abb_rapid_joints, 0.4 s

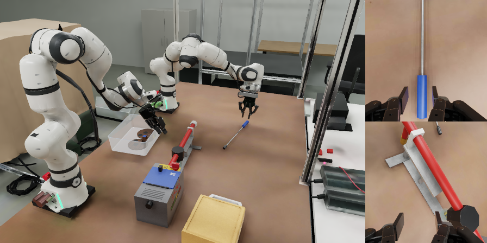R joints 10 -2 60 -144 -55 149 51, 234 -76 178, 52 14 -84, 80 -44 42, 56. L joints -51 54 61 -103 -69 107 142, 610 478 77, -7 -30 -95, -98 21 0, 42. Camera 767 -1175 890, -31 83 -47, 94 35 0
T_ROB_R: MoveAbsJ [10.1,-1.8,59.8,-143.6,-55.4,148.5,51.2], vmax, fine, tool0;
T_ROB_R: g_MoveTo 55.7;
T_ROB_L: MoveAbsJ [-50.6,53.8,61.2,-102.8,-69.3,106.9,141.6], vmax, fine, tool0;
T_ROB_L: g_MoveTo 42.4;

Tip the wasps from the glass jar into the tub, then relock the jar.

T_ROB_R: MoveAbsJ [9.7,-3.3,60.9,-150.2,-77.6,147.0,88.6], vmax, fine, tool0;
T_ROB_R: g_MoveTo 55.9;
T_ROB_L: g_MoveTo 41.7;
